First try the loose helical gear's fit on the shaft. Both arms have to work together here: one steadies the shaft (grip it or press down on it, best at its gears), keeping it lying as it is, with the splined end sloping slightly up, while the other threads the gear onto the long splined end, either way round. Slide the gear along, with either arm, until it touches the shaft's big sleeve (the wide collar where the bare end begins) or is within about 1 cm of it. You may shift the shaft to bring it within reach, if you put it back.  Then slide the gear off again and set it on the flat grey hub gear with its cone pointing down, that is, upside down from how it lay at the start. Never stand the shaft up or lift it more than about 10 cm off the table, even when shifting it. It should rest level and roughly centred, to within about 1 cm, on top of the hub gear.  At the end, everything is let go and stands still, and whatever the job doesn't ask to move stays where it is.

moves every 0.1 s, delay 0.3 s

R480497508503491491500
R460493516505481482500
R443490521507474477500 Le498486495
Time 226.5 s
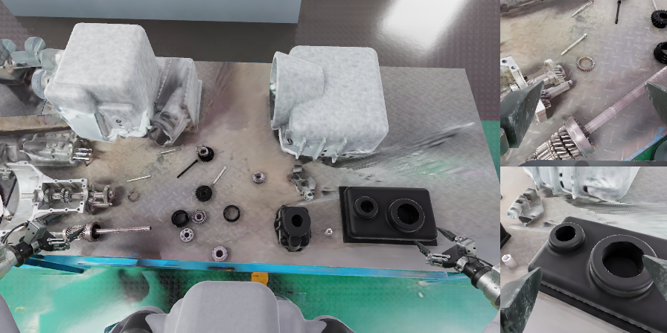C566 R640748302464557574589498545089e613720176 L356750316544559568583502444088e369725190

R437490522508472475500e510483506 Le498483494
R434491519509471476500e510481507 L499502499
R433495514508470476500
R433496512509469477500 L498504499500503503500
R432495511510468478500 L494509498500506506500e494479500
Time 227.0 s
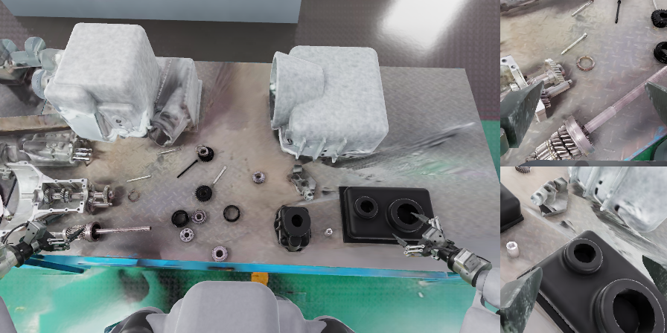C566 R615744312459564565555460573089e616717180 L356751316544559568583502444088e368721189

R432497508511468480500 L491513497500509508500e492475502
R432499506512468481500e515487522 L489516495500510510500
R432502503512468481500e515486525 L489517495500510510500
R432504499511467481500 L490516495500510509500
R433506497511466483500 L490516496500510509500e493480506
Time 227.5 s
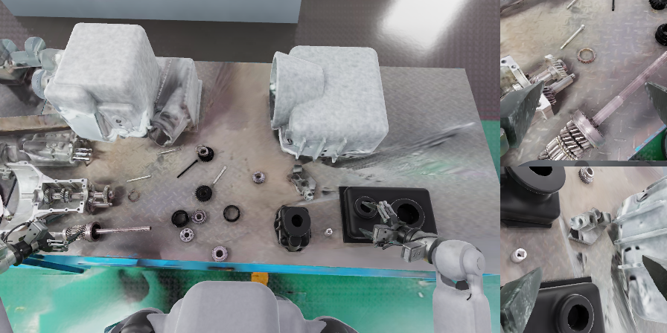C566 R582743317452570554490435576089e622712189 L353755314545564563574513434088e366716190

R434507496512466484500 L489516496501510510500e493477505
R435509494513466485500 L489516495500510510500
R435510492513465486500 L489516496500510509500
R436514489513465487500 L491515497501510509500
R437516488513465488500 L491516496500510509500e495483505
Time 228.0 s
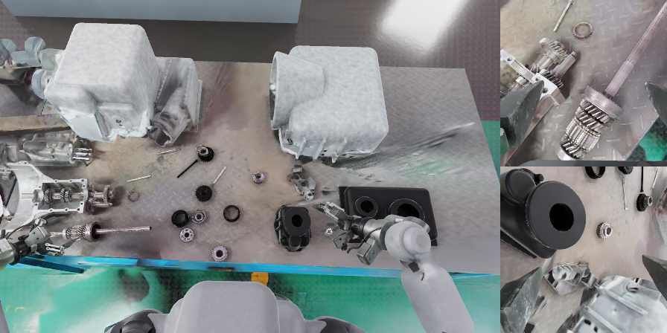C566 R550746317448575540434434536089e630705207 L348763312543572555557526422088e362710194

R439519484513465490500 L491516496500510509500e495480506
R442521483513465490500 L490516496500510510500
R444525481512464491500 L491516495501510510500
R445526480513464492500 L492515497501511509500
R449529479513465493500 L493515497500510508500
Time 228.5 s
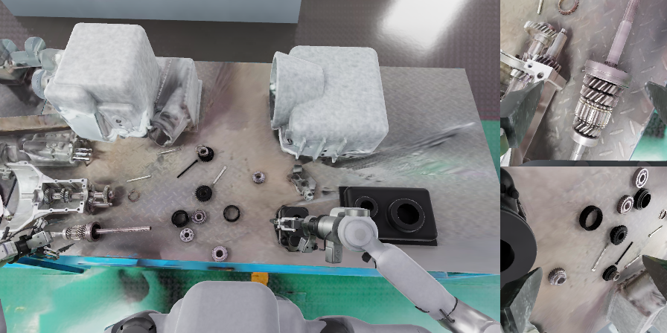C566 R520754313444578527418450472089e632696235 L342771310539579547535535413088e360705198

R450531478513464494500 L493515498501510508500e497490505
R453535477513465495500e471488564 L496515498501508507500e498490504
R456536478513465497500e465485562 L498515499500506506500
R462540477514465497500 L504514503500505503500
R465541480515466498500 L507515505500503500500
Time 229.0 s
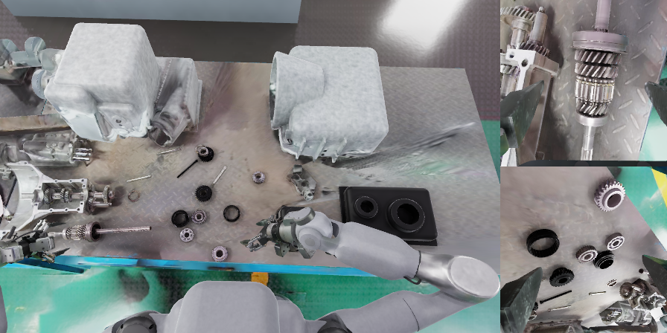C566 R493767304440579512451475416089e623690267 L337779308532585542513540409088e359703200

R472537480510472499500e462494543 L508515505
R480531484507479499500e465491534 L508515505
R493518494505489498500 L506509503
R499506498501497499500 L505503501
L503500500
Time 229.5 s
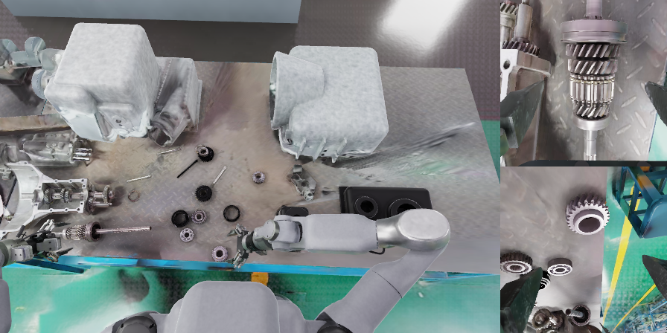C566 R477785295439579498503499400089e608687289 L338786310530586541508541409088e358702202

L503500500
L503501500
L503500500
L503500501
hold
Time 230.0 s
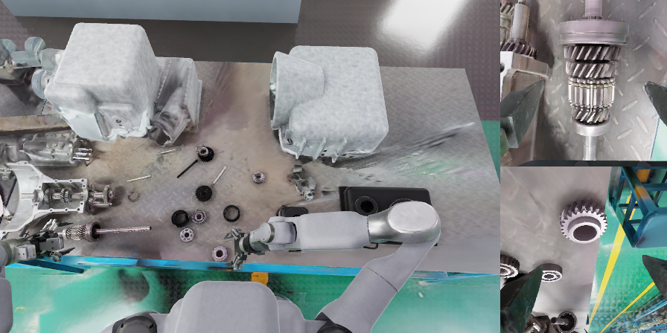C566 R476786294440580497505500400089e604686293 L339787310531586541508540409088e358702203

hold
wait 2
R493514500500500500487 L503510505500500500490
R487527499500500500487 L506520509500500500490
R486534496499500500490 L507526508499500500492
R486534496 L506525507
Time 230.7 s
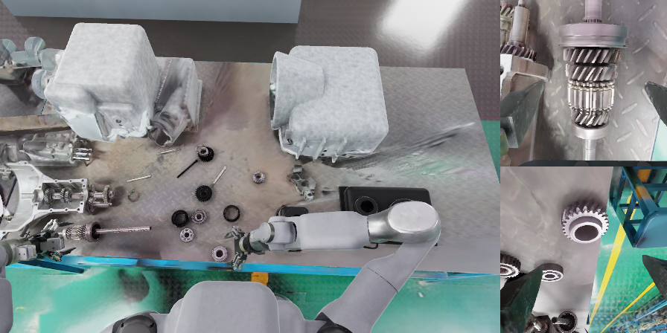C566 R475788295440580497505501400086e602687294 L340787312531585542508541409086e357702204

R491527497e482513514 L505519505
R495520497e487508509 L503514502
R499515499 L501511502
R499514499 L501511501
R499509499 L501507500
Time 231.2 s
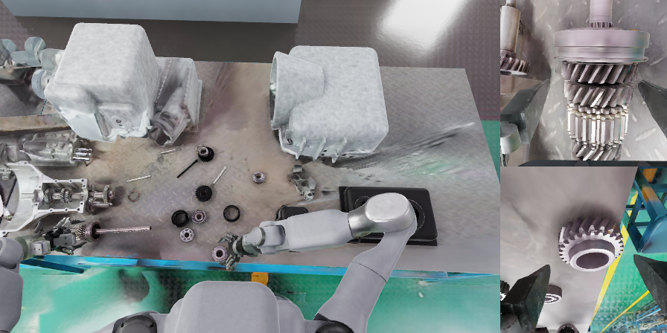C566 R470801295440580497505500400076e595695301 L343797317532585541508541409078e356701208

R500504498 L499504498
R500501499500500500460 L499502499500500500460
R500501499500500500460 L499502499500500500460e501505498
R500501499500500500460 L499502498499499501460e501505498
R500501499500500500460 L499500500500499501460
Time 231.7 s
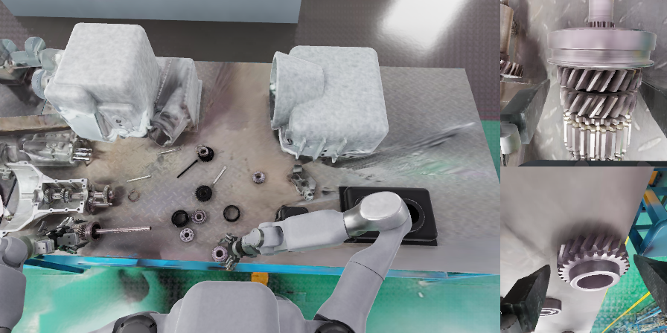C566 R470805295440580497505500400067e593696302 L344800317532585541508541409069e355701210

R500501499500500500460 L499500500500500500460
R500500499500500500460 L499500499500500500460
hold
hold
hold
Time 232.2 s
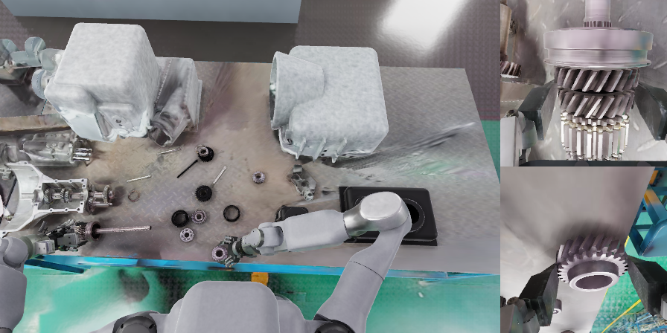C566 R469805295440580497505500400060e593697302 L344800317531586541508541409064e356702210

hold
R502492499 L499492500
R504484498 L500484500
R502478500495506501490 L500485503
R500476502491511501490 L502487512504500499490
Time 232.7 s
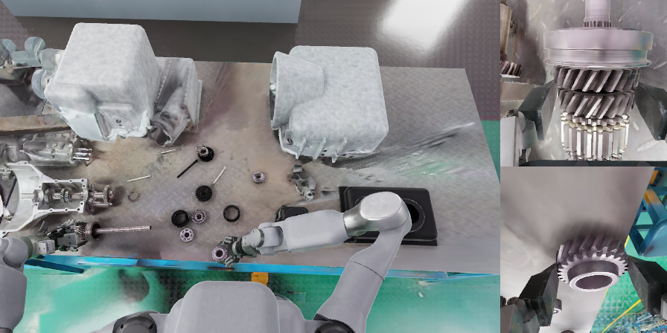C566 R470805294440580497505500400060e594696302 L344800316531586540508539408064e356702209

R498477504485520502490 L504486516505501499490
R496478505479528503490 L504486516505501499490
R496480506475531502490 L503486516505500499490
R496481507474531502490e510503492 L503487516505500499490
R495483510474531502490e507500494 L503489513504500499490
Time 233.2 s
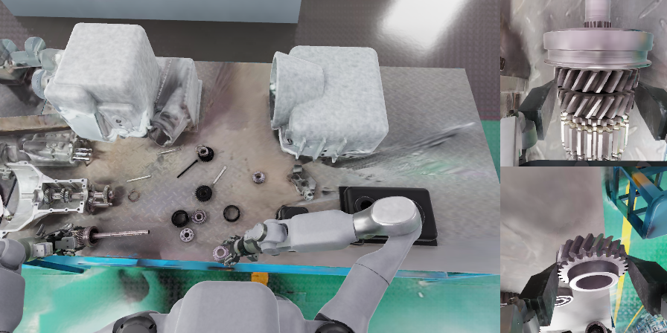C566 R471795294439579495477476406060e599696298 L343800312530588537508536407063e356703208

R497486514474532501490 L503493508
R496487516474532500490 L503495504
R495488514473531500490 L504495502
R495489515473530501490 L513495500
R496491516473530501490 L522495499
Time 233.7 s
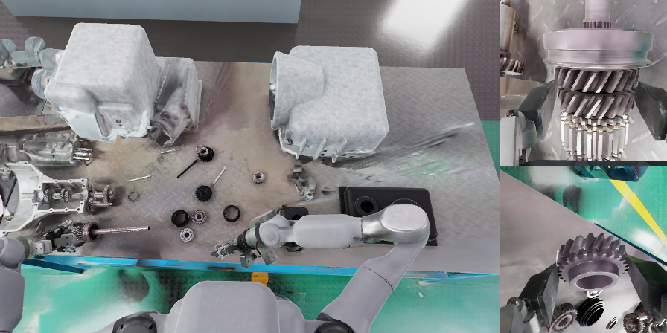C566 R470789296435575493434438457060e604699294 L344797316531586540508540409063e356703207

R496494517472530500490e500500500 L539497497
R496495517472530499490e499499501 L551498496e508508480
R497497518472529498490 L563499494e509508479
R495497516472529499490 L570500494
R495499516471529499490 L568500494
